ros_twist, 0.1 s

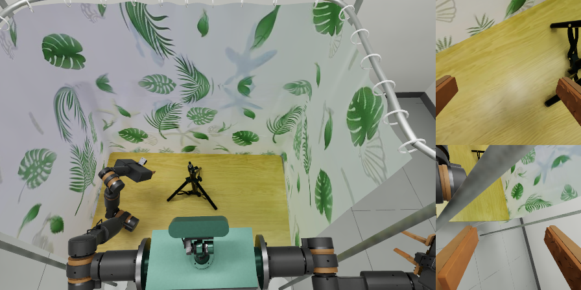R 3 -546 594, 70 50 -51, 68 -23 70, 48. L 464 289 221, 52 -32 -79, -54 -84 -2, 72. Camera -158 -48 1303, 57 -1 -82, -2 -100 0

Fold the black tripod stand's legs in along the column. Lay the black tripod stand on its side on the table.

right_twist: {linear: {x: -0.210, y: 0.135, z: 0.060}, angular: {x: 0.21, y: -0.32, z: -0.47}}
right_gripper: {position: 0.046}
left_twist: {linear: {x: -0.047, y: -0.157, z: 0.100}, angular: {x: -0.49, y: -0.15, z: -0.81}}
left_gripper: {position: 0.072}
